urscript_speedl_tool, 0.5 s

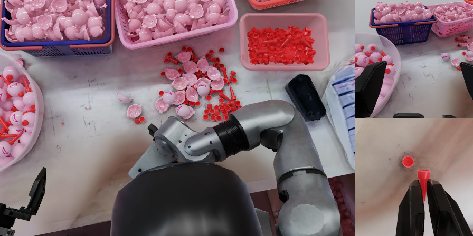R -33 692 25, -16 97 -18, -74 0 67, 6. L -273 536 0, 22 28 94, 98 -2 -22, 82. Camera 725, 0 99 16, 100 0 0

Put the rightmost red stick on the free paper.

speedl(in_tool([-0.007, 0.001, 0.023, 0.01, 0.00, 0.01]), a=5) # right
rq_move(236) # right
speedl(in_tool([0.000, 0.000, 0.000, 0.00, 0.00, 0.00]), a=5) # left
rq_move(0) # left
